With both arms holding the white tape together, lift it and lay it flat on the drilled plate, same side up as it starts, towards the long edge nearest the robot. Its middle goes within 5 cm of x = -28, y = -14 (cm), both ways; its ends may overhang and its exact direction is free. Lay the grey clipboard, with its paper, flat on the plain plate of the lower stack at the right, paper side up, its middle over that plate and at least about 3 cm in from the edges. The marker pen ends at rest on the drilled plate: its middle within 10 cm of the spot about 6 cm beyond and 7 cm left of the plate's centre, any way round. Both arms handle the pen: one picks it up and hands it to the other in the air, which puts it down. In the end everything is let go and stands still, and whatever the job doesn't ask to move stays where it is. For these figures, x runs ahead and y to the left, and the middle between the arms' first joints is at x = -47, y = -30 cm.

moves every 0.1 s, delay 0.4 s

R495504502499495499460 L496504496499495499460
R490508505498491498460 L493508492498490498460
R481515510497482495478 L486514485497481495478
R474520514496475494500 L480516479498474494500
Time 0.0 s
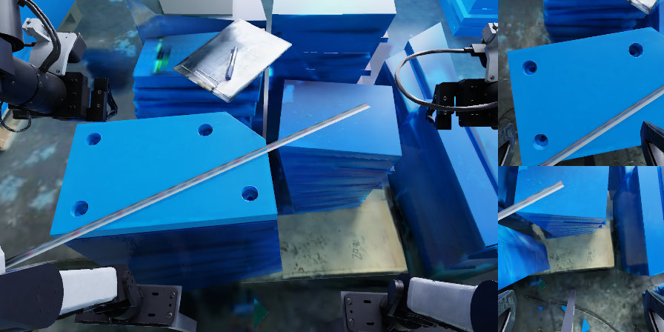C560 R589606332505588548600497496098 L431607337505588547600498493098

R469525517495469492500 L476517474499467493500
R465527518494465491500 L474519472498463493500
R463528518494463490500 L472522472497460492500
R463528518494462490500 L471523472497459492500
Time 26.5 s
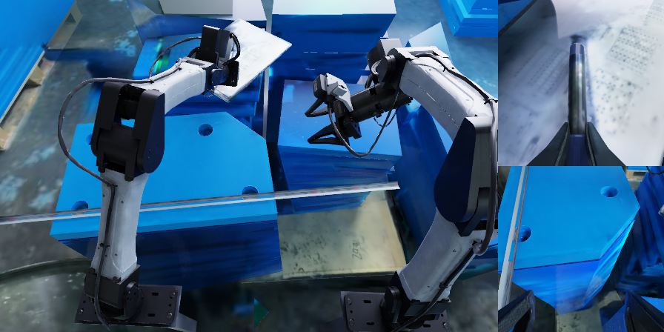C560 R533640352419559501502501600070 L484662418514566574598500481013

L524468440506541497490
L524466439507541497490
L525463437507542496490
L524464435508542495490
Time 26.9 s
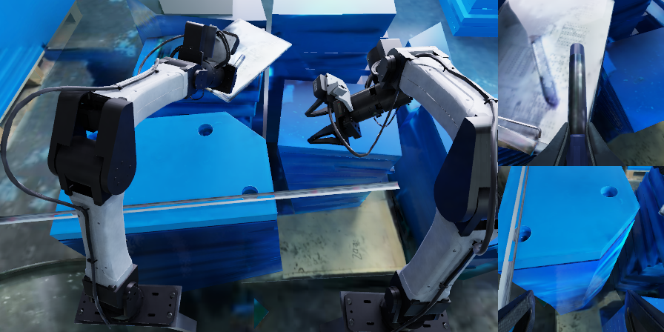C560 R533640352419559501502501600070 L488651400537566566588497453013

L523465435508542495490
L522466435508542495490
L521466438509541494490
L521464443511539492490
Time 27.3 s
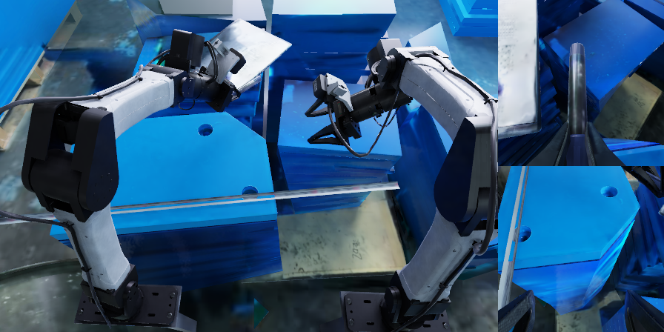C560 R533640352419559501502501600070 L493650384560566545564494424013

L520461454513534491490
L519457464514529491490
L518459474514522491490
L516463480513517492490
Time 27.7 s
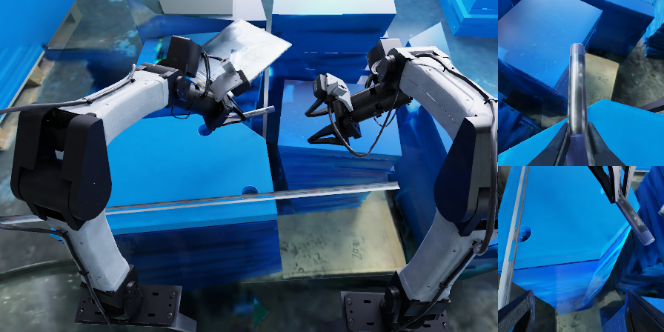C560 R533640352419559501502501600070 L497650364572567515532487406013

L512468486511511493490
L510470490509507494490
L509471492508505494490
L509471492507505495490
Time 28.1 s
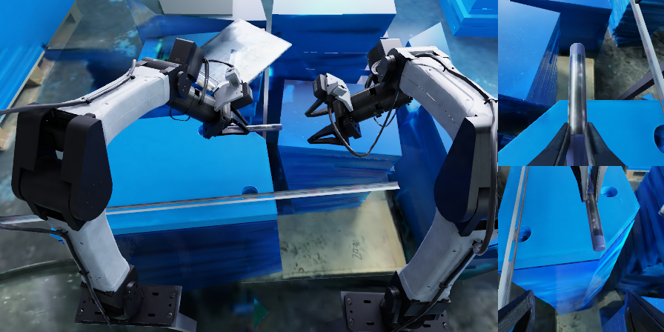C560 R533640352419559501502501600070 L499647356577564500509488401013

L508471492507504495490
L508471492507504495490
L508472492506504495490
L508472492506504495490
